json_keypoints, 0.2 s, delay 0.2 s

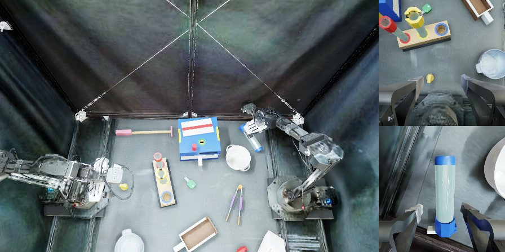R 313 -330 64, 1 0 -100, -47 89 0, 61. L -7 283 268, 0 -41 -91, -100 0 0, 58. Camera -223 13 1228, 44 -1 -90, 1 -100 2
{"right": {"points": [311.5, -330.3, 183.7, 331.7, -365.6, 63.8, 294.2, -294.3, 63.6]}, "left": {"points": [-6.9, 331.8, 377.7, -45.9, 282.5, 268.4, 31.6, 282.8, 268.1]}}

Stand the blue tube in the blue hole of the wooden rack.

{"right": {"points": [307.9, -329.2, 154.8, 325.3, -365.6, 34.8, 287.8, -294.2, 34.9]}, "left": {"points": [-6.7, 331.8, 377.7, -46.4, 282.6, 268.5, 32.0, 282.7, 268.1]}}
